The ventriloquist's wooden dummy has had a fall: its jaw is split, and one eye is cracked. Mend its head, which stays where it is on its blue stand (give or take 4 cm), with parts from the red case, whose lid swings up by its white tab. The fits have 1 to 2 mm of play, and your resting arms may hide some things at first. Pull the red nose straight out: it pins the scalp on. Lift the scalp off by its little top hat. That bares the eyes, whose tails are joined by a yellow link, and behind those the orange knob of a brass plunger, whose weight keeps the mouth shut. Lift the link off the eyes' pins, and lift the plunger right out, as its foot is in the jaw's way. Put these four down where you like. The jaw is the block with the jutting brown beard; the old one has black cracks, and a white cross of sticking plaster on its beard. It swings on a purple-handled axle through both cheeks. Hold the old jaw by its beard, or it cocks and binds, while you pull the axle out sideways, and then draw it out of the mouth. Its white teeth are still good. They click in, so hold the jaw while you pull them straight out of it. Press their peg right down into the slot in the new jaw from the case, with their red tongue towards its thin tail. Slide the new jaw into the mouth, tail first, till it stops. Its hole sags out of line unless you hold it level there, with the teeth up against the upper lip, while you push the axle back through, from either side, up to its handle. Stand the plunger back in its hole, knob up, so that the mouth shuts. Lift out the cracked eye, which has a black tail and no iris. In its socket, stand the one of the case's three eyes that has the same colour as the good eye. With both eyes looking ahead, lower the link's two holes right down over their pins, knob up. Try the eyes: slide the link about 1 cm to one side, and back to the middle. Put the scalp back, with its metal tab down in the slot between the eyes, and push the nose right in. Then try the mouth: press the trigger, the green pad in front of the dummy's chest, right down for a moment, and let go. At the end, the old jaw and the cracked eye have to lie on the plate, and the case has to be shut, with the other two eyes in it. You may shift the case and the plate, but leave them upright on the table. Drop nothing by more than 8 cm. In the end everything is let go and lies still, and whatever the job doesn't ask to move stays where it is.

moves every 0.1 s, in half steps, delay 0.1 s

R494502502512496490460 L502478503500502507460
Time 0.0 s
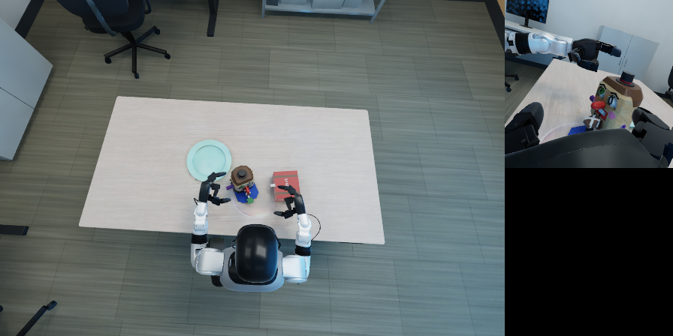C571 R531733295402506517514473595096e553742226 L478725308599498516484469594094e450739238

R488502503523490481460 L506454506501504516460
R481504503532486472460 L508456509503506524460
R481504503535484469460 L508472509503506527460
R479504501535486469468 L506492510501506528460
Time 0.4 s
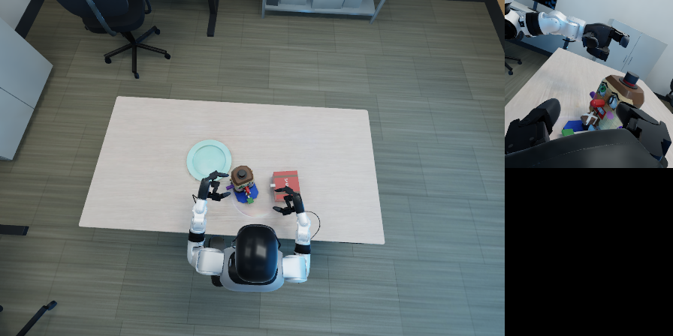C571 R530734296402514513506460591057e554742227 L479719309599508513490466594056e447737241

R481504503535486469479 L509498511500506531461
R479504501536486470490 L508500512503506531473
R481504503536484470500 L509500513504506533485
R481504503536484470500 L509500513504506533495
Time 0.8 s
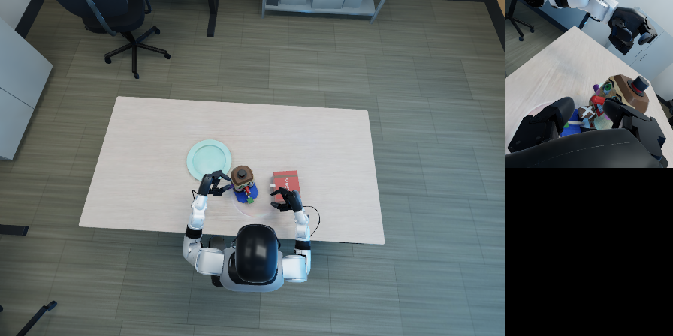C571 R526735297406532509488440579032e555742231 L481718311596526508502463593011e443734247

R481504503535486469500 L507502515502504532500
R481504503535486469500 L504504514502504532500
R481504503536486470500 L502502515502502532500
R482502505536486470500 L504502517503504531500
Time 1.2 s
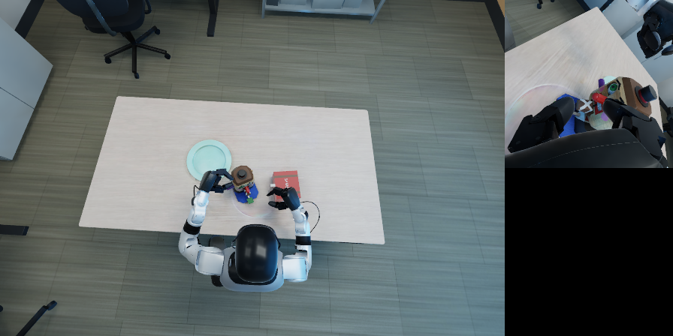C571 R523735297412547509469430564032e556741235 L483718312590544504514463592009e440730252

R481504503534486471500 L502502518503502531500
R482504505534486471500 L502500518503502531500
R482504505534486471500 L502500518503502531500
R483504504535486469500 L502500518503502531500
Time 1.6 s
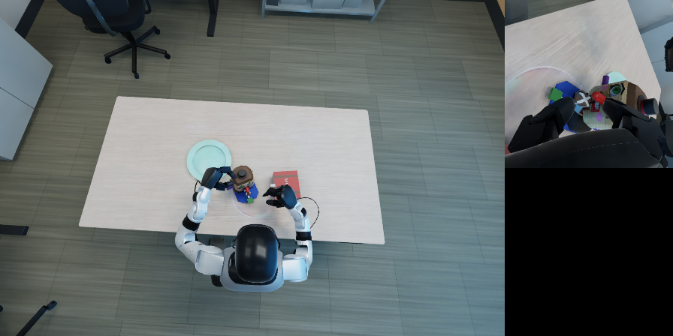C571 R519736298420559513452425546032e557740239 L485718314581559501525465590009e438725257

R483504504535486469500 L500500519503502531500
R483504504536486470500 L498498520504502533500
R482502505534486471500 L498498520504502533500
R482502505534486471500 L498498520504502533500
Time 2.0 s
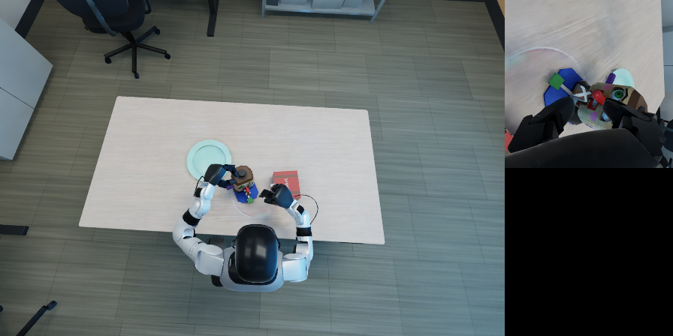C571 R516737299431570520435428526032e558739243 L487718316569573498536469588009e437720262

R482502505534486471500 L498498520503500531500
R483502504536486470500 L500496522505500530500
R483502504536486470500 L500496522505500530500
R482500505536486470500 L498494523506500532500
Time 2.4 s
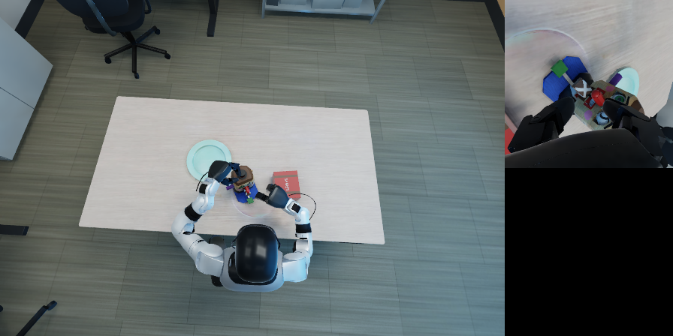C571 R513738299440576527423436509032e558738246 L489718317556582496544474586009e437715267

R483500506536486470500 L498494523506500532500
R483498506537486472500 L498494523506500532500
R482498505537486472500 L498494523506500532500
R482500505537486472500 L496492524508500531500
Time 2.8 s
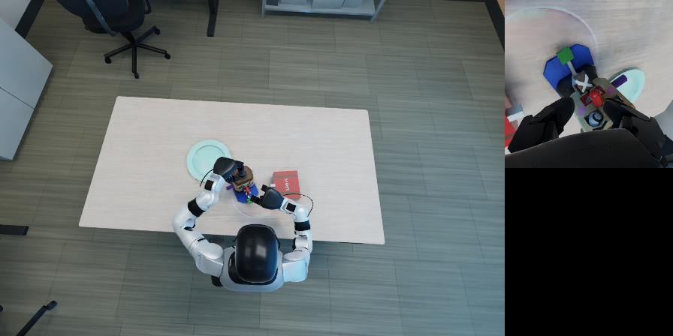C571 R510739300453579540412453488032e557737250 L491718319538593495553483583009e440709272

R482500505536486470500 L498490523508500531500
R480498506536486470500 L498490523508502531500
R480498506536486470500 L501490523508502531500
R481498507537486472500 L501494523507502529500
